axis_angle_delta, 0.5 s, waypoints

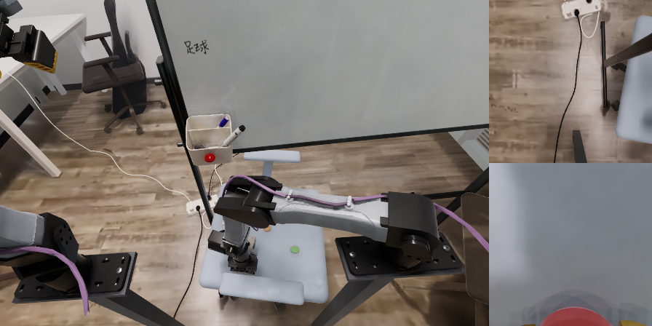R 135 -1 500, -2 -5 -100, -22 -97 5, 30. L 270 356 1224, 44 -1 -90, 2 -100 2, 93. Camera -166 -35 1418, 66 1 -75, -5 -100 -6

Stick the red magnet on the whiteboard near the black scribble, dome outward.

right position: 2.6 2.3 15.3; rotation: 0.59 -0.40 0.70 22.7; gripper: 2.2
left position: -2.2 -6.5 -1.5; rotation: -0.79 -0.26 -0.56 20.9
